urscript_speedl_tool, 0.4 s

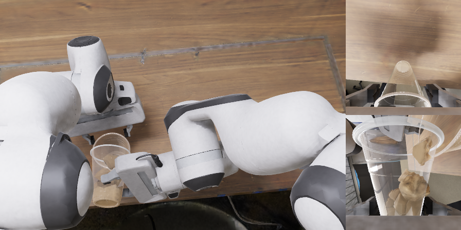R -137 952 272, -96 17 -20, 20 98 -10, 70. L -164 1026 426, 10 90 -41, 97 0 23, 78. Camera 1145, 0 90 43, 100 0 0

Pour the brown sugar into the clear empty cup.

speedl(in_tool([0.018, -0.024, -0.002, -0.01, 0.01, 0.30]), a=5) # right
rq_move(28) # right
speedl(in_tool([0.000, 0.000, 0.000, 0.00, 0.00, 0.00]), a=5) # left
rq_move(0) # left
